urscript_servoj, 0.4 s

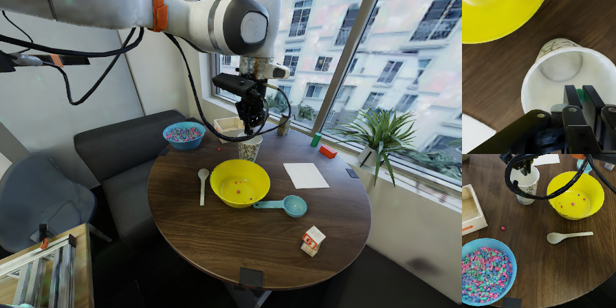R joints 4 26 1 -74 -1 101 3, 698 52 143, 1 -1 -100, 0 100 -1, 10. Camera 364 -279 397, 49 62 -61, 80 -60 4
servoj([0.0666, 0.4586, 0.0181, -1.2859, -0.0242, 1.7689, 0.0544])
rq_move(226)

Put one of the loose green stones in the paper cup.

servoj([0.0511, 0.5043, 0.0197, -1.1918, -0.0089, 1.7066, 0.0307])
rq_move(254)
